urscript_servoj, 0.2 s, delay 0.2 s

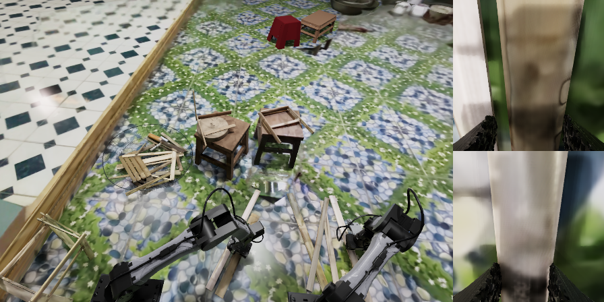R joints -45 168 101 -23 0 -50, 299 -612 -269, -1 1 -100, 8 -100 -1, 36. L joints -57 169 104 -26 0 -34, 232 -53 -267, -2 2 -100, -39 -92 -1, 50. Camera -87 15 843, 65 2 -76, 8 -100 3
servoj([-0.7835, 2.9408, 1.7651, -0.4013, -0.0066, -0.8732]) # right
rq_move(159) # right
servoj([-0.9930, 2.9558, 1.8231, -0.4579, -0.0008, -0.6005]) # left
rq_move(120) # left

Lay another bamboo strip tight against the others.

servoj([-0.7836, 2.8788, 1.7459, -0.4268, -0.0069, -0.8732]) # right
rq_move(195) # right
servoj([-0.9940, 2.8921, 1.7959, -0.4669, -0.0084, -0.6016]) # left
rq_move(123) # left
